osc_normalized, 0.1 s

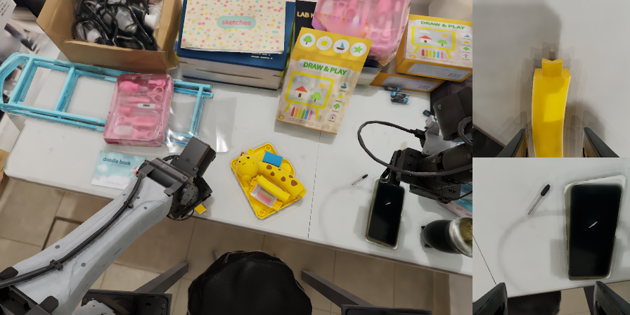R 313 -279 155, 0 1 -100, -32 -95 -1, 61. L 271 175 23, 2 -1 -100, 65 -76 2, 39. Camera 198 62 659, 28 1 -96, 6 -100 1

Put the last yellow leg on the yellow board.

[0.000, 0.000, 0.000, 0.000, 0.000, 0.000, -0.24, 0.000, 0.001, -0.003, 0.004, 0.002, 0.000, 0.20]
